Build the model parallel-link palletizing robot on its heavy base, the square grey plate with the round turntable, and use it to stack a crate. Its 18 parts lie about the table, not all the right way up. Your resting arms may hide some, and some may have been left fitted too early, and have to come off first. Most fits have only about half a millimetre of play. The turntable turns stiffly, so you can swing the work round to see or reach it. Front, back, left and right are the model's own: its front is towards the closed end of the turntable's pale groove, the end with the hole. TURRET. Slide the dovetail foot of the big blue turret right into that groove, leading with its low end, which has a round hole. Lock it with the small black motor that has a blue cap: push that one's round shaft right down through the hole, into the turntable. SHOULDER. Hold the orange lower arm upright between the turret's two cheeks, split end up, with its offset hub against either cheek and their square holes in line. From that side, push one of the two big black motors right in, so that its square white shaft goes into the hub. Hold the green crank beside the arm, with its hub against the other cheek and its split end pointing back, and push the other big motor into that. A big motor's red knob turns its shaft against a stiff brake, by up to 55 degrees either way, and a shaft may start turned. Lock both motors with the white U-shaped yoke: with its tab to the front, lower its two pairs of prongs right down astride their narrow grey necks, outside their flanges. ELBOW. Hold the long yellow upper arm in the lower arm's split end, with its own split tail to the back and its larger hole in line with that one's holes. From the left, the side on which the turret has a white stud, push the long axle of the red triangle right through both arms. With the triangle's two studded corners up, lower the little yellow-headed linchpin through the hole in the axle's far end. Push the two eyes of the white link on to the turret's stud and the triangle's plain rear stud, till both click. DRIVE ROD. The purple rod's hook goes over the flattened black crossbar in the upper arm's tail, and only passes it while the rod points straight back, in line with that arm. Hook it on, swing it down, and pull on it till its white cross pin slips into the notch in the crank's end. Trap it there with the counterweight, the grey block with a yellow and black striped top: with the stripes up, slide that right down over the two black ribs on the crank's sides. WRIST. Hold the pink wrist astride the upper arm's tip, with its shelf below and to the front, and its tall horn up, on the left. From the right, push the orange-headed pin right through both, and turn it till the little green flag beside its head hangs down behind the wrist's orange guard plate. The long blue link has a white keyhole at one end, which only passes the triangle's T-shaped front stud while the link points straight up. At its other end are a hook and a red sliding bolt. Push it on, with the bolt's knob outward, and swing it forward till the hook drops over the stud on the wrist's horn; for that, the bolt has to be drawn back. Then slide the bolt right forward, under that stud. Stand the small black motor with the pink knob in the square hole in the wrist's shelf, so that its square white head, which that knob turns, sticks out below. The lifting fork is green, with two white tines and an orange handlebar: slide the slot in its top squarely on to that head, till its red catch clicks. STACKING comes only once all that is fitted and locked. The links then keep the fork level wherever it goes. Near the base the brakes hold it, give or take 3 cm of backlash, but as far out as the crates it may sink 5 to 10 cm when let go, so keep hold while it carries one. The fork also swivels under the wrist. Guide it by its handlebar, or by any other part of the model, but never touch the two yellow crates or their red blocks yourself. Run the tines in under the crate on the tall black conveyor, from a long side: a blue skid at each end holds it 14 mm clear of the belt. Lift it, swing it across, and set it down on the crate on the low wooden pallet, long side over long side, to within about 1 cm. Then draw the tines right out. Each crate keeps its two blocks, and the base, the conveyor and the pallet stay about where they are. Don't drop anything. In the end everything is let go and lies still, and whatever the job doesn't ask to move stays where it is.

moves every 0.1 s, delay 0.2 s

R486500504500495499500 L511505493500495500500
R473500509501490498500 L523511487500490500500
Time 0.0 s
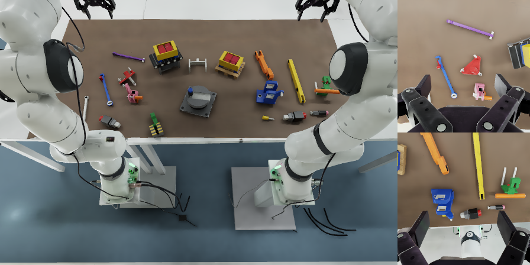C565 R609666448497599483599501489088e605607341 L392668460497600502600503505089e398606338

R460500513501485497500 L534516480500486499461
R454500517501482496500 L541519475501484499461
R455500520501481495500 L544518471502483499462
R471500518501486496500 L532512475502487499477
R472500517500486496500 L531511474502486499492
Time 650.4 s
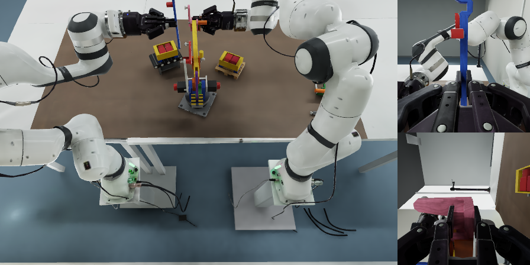C565 R489673463400498498498600499027e590619363 L479636415600500501501499400009e347623316

L508500503
L507500503
L506500502
L505500502
L504500502
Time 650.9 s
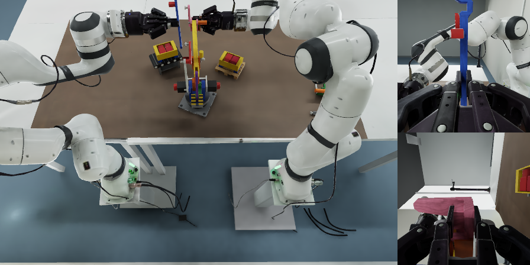C565 R489673463400498498498600499027e590619363 L480636415600500501501499400009e348622317

L503500502
L503500502
L503500501
L502500501
hold
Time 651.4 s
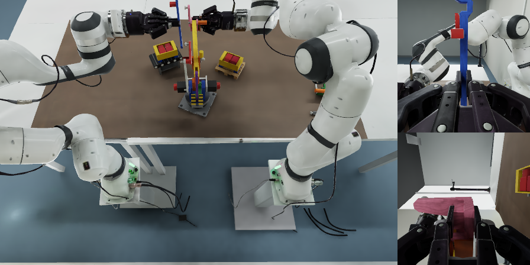C565 R489673463400498498498600499027e590619363 L481636415600500502502500400009e348622318

hold
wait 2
L500500499
L502500499
L503500499499501500491
L505500499
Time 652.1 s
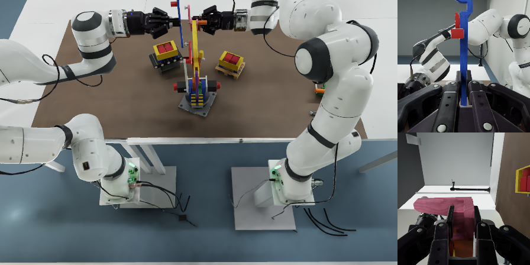C565 R489673463400498498498600499027e590619363 L482636415600501502502500400009e348622318

L506500499
L507500500
L507501501
L508501502
L509501501
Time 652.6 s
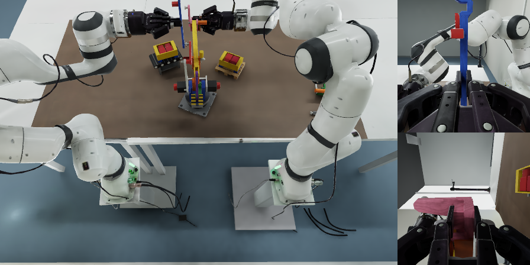C565 R489673463400498498498600499027e590619363 L483635415600500502502500400009e348622319

L509501501
L510501501
L509500501
L509500501
L509500501
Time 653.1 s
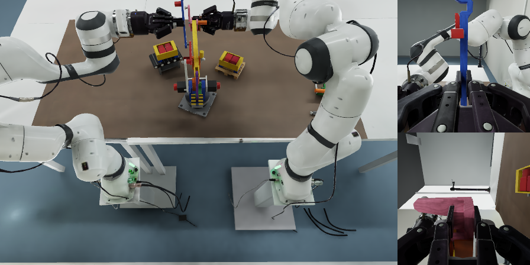C565 R489673463400498498498600499027e590619363 L485635415600500502502500400009e349621321

L507500501
L505500501
L503500501
L502500500
hold
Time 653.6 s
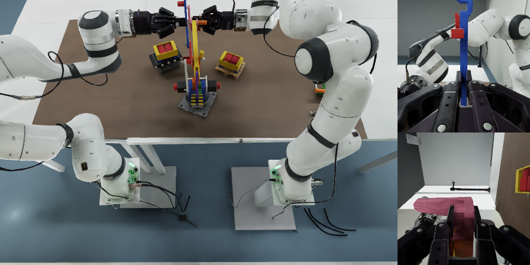C565 R489673463400498498498600499027e590619363 L487636415600500502502500400009e350620322

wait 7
L500500503496500500491
L500500506492500500491
L500500510488501500491
L500501512485501500491
L500501514483501499491
L500502514483501499491
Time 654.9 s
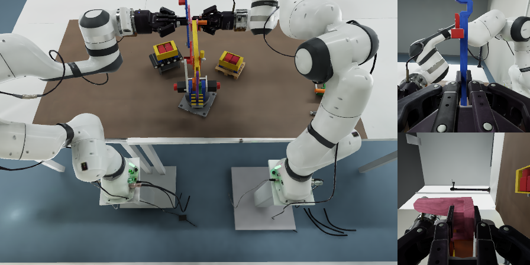C565 R490673463400498498498600499027e590619363 L488635417600501502502494400009e351619322

L500502514482501499491
L499503513482501499491
L499503513482501499491
L499503513482501499491
L499504513482501498491
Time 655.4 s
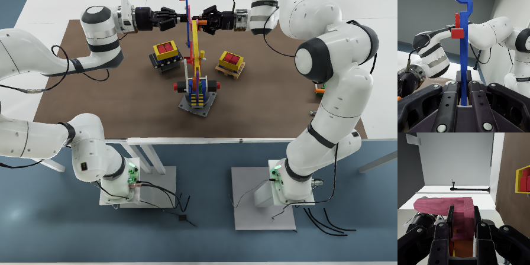C565 R490673463400498498498600499027e590619363 L488636421600501503503476403009e355617324

L499505513482501498491
L499505513482501498491
L498506512482502499491
L498506512482502499491
L497507512482501499491
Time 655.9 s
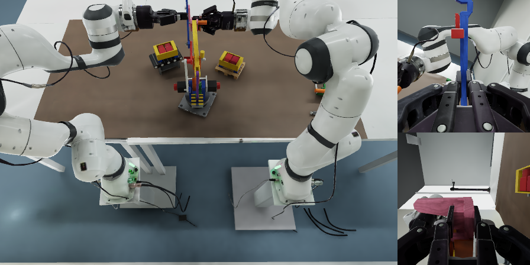C565 R490673463400498498498600499027e590619363 L488638426600500503503458409009e358615327

L497507512482501499491
L496508512482501499491
L497508511482501499491
L497509511482501499491
L497509511482501499491
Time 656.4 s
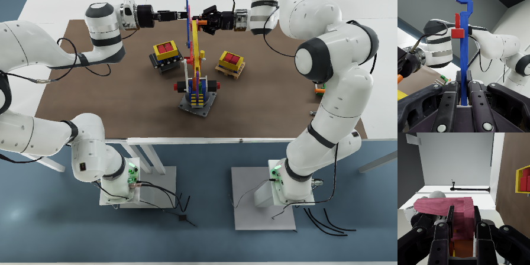C565 R489673463400498498498600499027e590619363 L488640430600500503502441419009e361614329

L497510511482501499491
L497511511482501498491
L497511510482501498491
L497511510481501499491
L497511509481501499491
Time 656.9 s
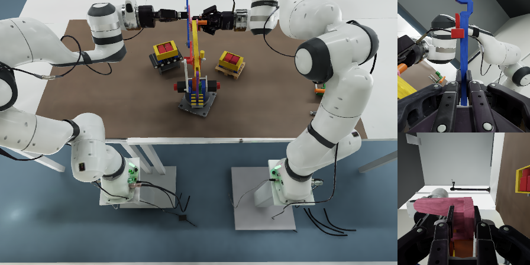C565 R489673463400498498498600499027e590619363 L487643433600500503502427431009e364613332

L497512509481501499491
L497512508482501499491
L497513508482501499491
L497513507481501499491e513495505
L497513507481501499491e514496505
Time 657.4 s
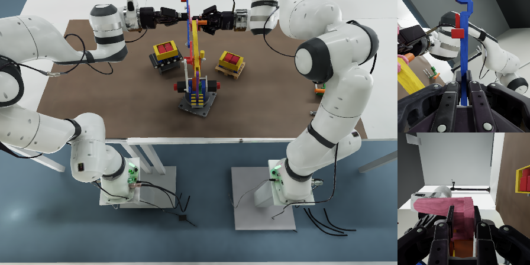C565 R489673463400498498498600499027e590619363 L487647436600499503501416447009e367612334

L497514507481501499491
L497511505486501499491
L497510504487501499491
L497510503487501499491
L497510503487501499491
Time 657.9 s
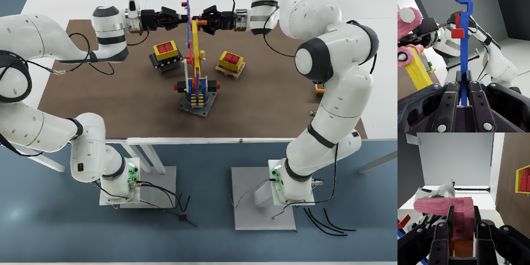C565 R489673463400498498498600499027e590619363 L487651438600499503500408462009e370611336

L497511503486501499491
L497511503485501499491
L497510502487501500491
L497507501490501500491
L497504501493501500491
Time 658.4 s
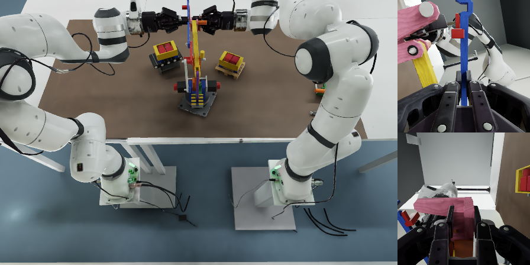C565 R489673463400498498498600499027e590619363 L487653439600499504500404473009e372610337

L497503500494501499491
L497503500495501499491
L496503500495501499491
L497502500496501499491
L497501500
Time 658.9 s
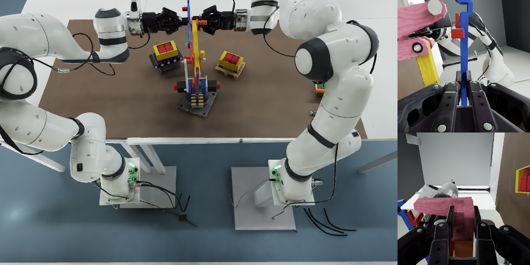C565 R489673463400498498498600499027e590619363 L487654440600500504500403478009e373610337

L498500500
hold
hold
hold
R500499501503500500490 L498500500500499500491
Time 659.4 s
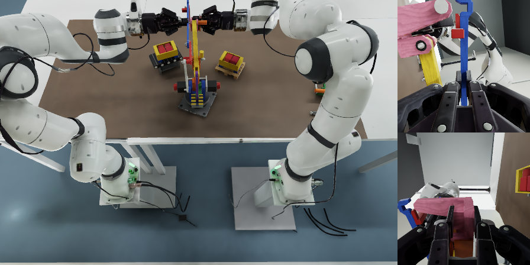C565 R489673463400498498498600499027e590619363 L487655440600499503500402481009e373610337

R500499501505500500490 L498500500
R500499501504500500490 L497500500499497500491
L496501500499496500491
L496500500499496500491
L496500498
L496499498
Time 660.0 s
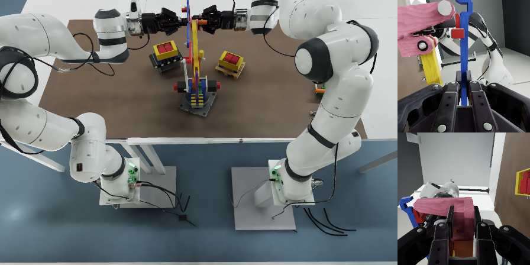C565 R489673463400498498498600503027e590619363 L487655440600499504500402481009e373610337

L496499497
L496499497
L496499497
L495499497
L495498497
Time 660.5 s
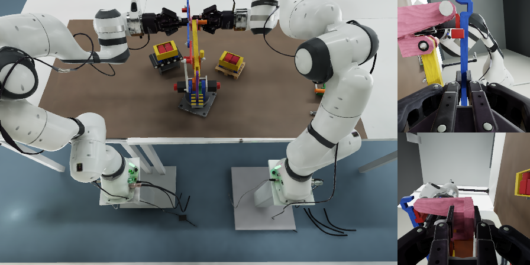C565 R489673463400498498498600503027e590619363 L487656440600500505501402482009e373610337

L496498497
L497498497
L499497497
L500497497
L501498498
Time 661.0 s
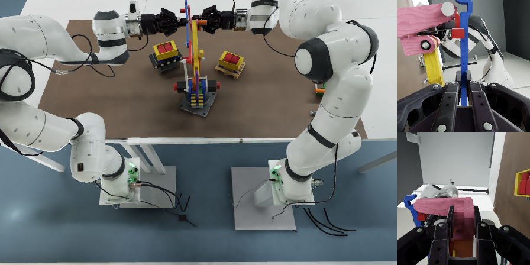C565 R489673463400498498498600503027e590619363 L485656440600500507501402483009e372610336

L501498499
L501499499
hold
hold
hold
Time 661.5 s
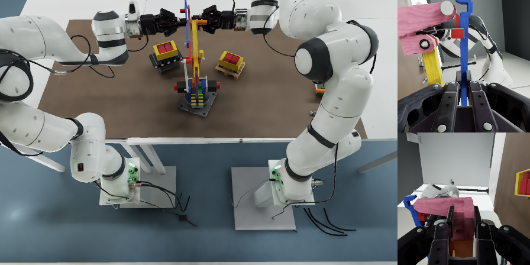C565 R489673463400498498498600504027e590619363 L485655440600499507500402482009e371610336

hold
L502500500
L502501500499502500491
L502501500
L502502501498503500491
L502502501498503500491
L502503502498503501491
L503503502497502501491
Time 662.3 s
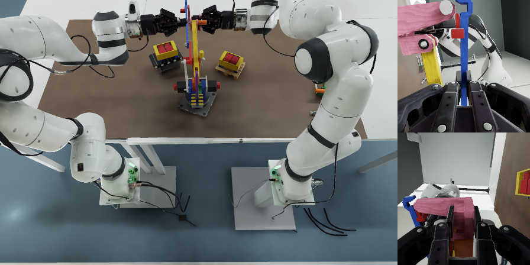C565 R489673463400498498498600504027e590619363 L485655439600498506499402482009e371611336

L503503502497502502491
L503504502496502502491
L503505503495502502491
R501501501498500500490 L503506503494502502491
R501502500496500500490 L503506503494502502491
R500501500498500500490 L503506503494502502491
R500500501501500500490 L503506502494502502491
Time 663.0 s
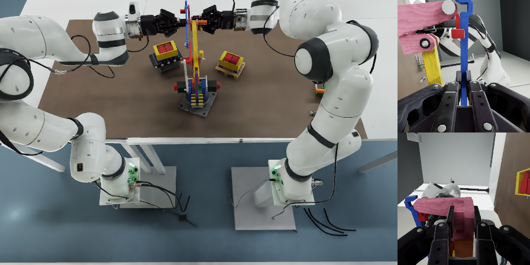C565 R489673463400498498498600503027e590619363 L485656439600497506498401484009e371611337

R500499501503500500490 L503506502493502502491
R500498501505500500490 L503507502493502502491
R500499501503500500490 L503507502493502502491
R500500500500500500490 L503507502493502502491
R500500500498500500490 L503507502493502502491
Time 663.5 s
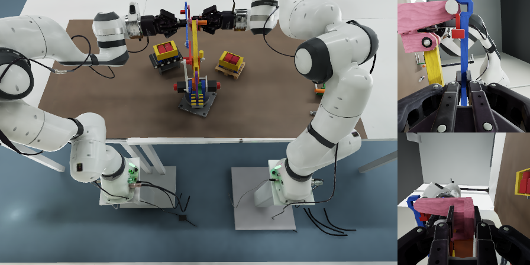C565 R489673463400498498498600504027e590619363 L485656440600497506498401486009e371611337

R500501500496500500490 L503508502492502502491
R500500500498500500490 L503508502492502502491
R500499500501500500490 L504508502492502502491
L503508502492502502491
L503508503492502502491
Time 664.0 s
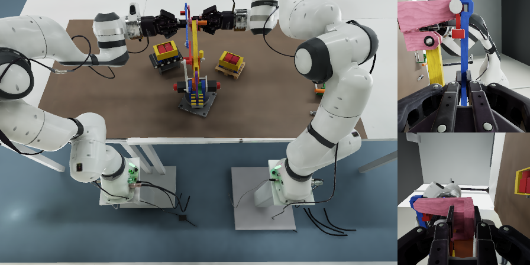C565 R489673463400498498498600503027e590619363 L485657440600497506498401490009e370611337

R500498501 L503508503493502502491
R500498501 L503507503494502502491
R500498501 L503507503494502502491
R500498501 L503507503495502502491
R500498501 L503507503495502502491
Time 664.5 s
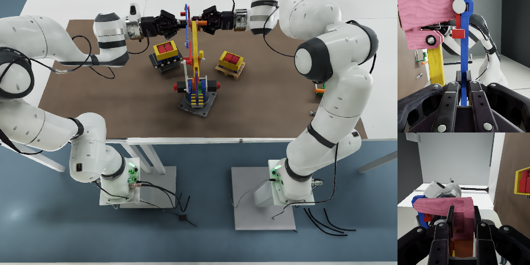C565 R489673463400499497499600503027e590619363 L485657439600497506498400492009e371611338

R500498501 L503506503496501503491
R501498501 L504504503497501503491
R500498501 L503504503
R499498500 L502503502
R498498499 L501503501
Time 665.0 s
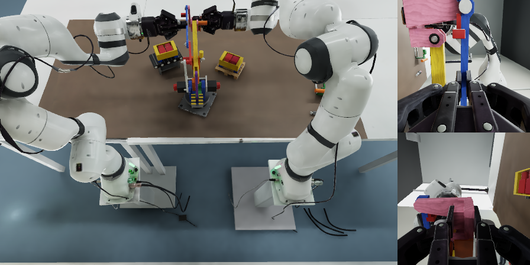C565 R490673463400499498499600504027e590619363 L486658440600498504498400496009e373610338

R497498499 L500503500
R497498498 L500503500
R497498498 L500503500
R497498498 L500503500
R497498498 L500503500
R497498498 L500503500
R497498498 L500503500
R497498498 L500503500
R497498498 L500501499
R498498499 L499500499500500500491
R498498499 L499500499500500500514
R498498499 L499500499500500500508
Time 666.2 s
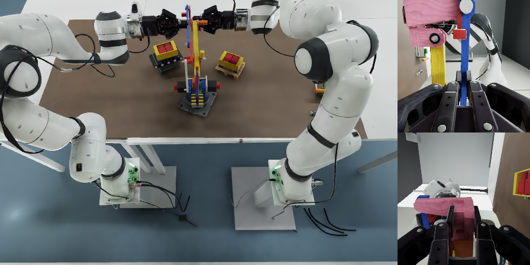C565 R490673463400499498499600504027e590619363 L486658440600499504499400497009e375610338

R498498499 L499500499500500500508
hold
R505503503
R506503503
R506503503
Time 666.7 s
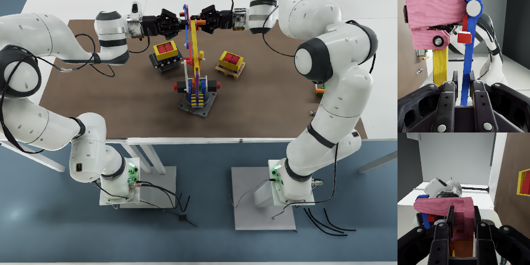C565 R488672462400498497498600505027e590619363 L486658440600500503500400498017e375610338

R506503503
R505503502
R504503501
R501502499 L499498499
R500502498 L499498499
R499501498 L499498499
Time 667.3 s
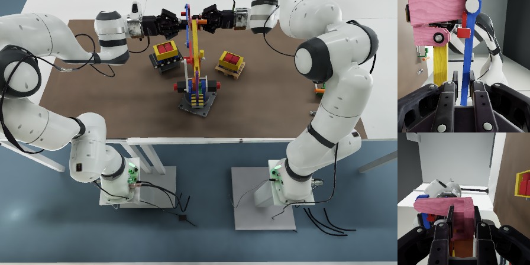C565 R490672463400499498498600504027e590619363 L486659440600500503500400498017e375610338

R499501498 L499498499
R499500498 L499498499
L499498499
L499498499
L499498499
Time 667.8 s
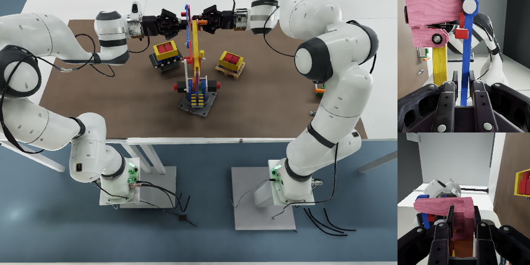C565 R489673463400498498498600504027e590619363 L486659440600500503500400497017e375610338

L499498499
L499498499
L499498499
L500498499
L500498499
L500498499
L500498499
L500498499
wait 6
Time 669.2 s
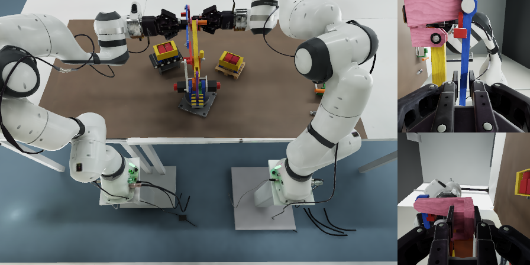C565 R489673463400498498498600504027e590619363 L486658440600499503499400497017e374610338

L499500502
L497500503501499499500
L496499508502499499500
L495499512502499498500
L495499517
L497499521
L502499522
L506500520
L508502519501500504500
